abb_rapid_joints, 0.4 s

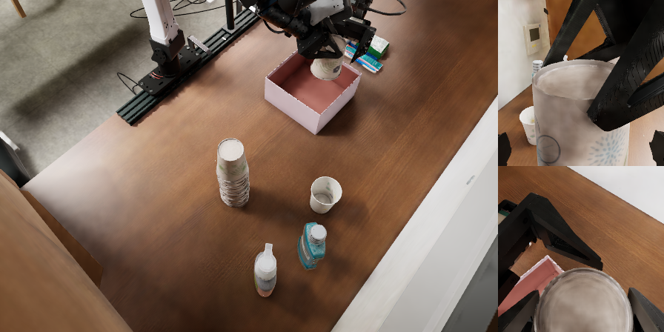R joints 13 88 80 -32 -25 -19, 413 -87 286, 56 55 -61, 69 -72 -1, 54. L joints -23 111 62 46 53 1, 408 -68 250, 25 -97 -2, -97 -25 2, 91. Camera 665 -661 871, -30 35 -89, 76 65 0
T_ROB_R: MoveAbsJ [12.7,88.5,79.6,-32.3,-24.6,-19.2], vmax, fine, tool0;
T_ROB_R: g_MoveTo 53.8;
T_ROB_L: MoveAbsJ [-22.8,110.9,62.4,46.3,52.8,1.0], vmax, fine, tool0;
T_ROB_L: g_MoveTo 91.3;

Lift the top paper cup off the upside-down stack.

T_ROB_R: MoveAbsJ [14.8,86.9,78.9,-30.5,-23.2,-17.4], vmax, fine, tool0;
T_ROB_R: g_MoveTo 48.0;
T_ROB_L: g_MoveTo 92.1;
